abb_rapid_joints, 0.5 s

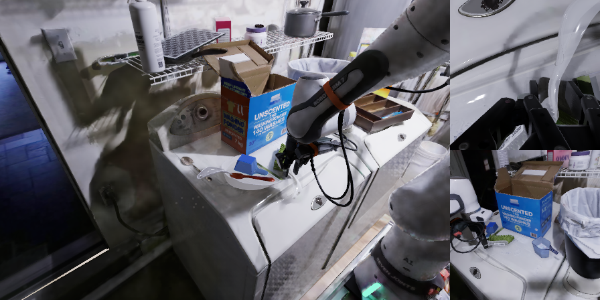R joints -18 -12 13 -159 3 149 12, 378 -38 21, -1 0 -100, 32 95 -1, 37. Camera 17 517 567, 65 -48 -59, -58 -81 1
MoveAbsJ [-18.0,-11.7,13.0,-159.4,2.8,148.7,11.8], vmax, fine, tool0;
g_MoveTo 37.3;

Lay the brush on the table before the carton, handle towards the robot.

g_MoveTo 0.0;
